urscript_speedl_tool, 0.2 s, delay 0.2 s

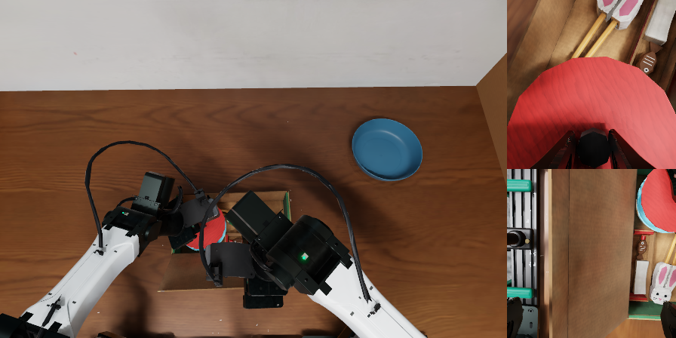R 2 638 81, -30 95 -1, -4 0 100, 89. L -124 798 211, 47 85 22, 39 2 -92, 22. Camera 896, 1 91 41, 100 -1 0

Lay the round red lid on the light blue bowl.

speedl(in_tool([0.000, 0.000, 0.000, 0.00, 0.00, 0.00]), a=5) # right
rq_move(6) # right
speedl(in_tool([-0.011, -0.001, 0.021, 0.02, -0.01, -0.01]), a=5) # left
rq_move(255) # left
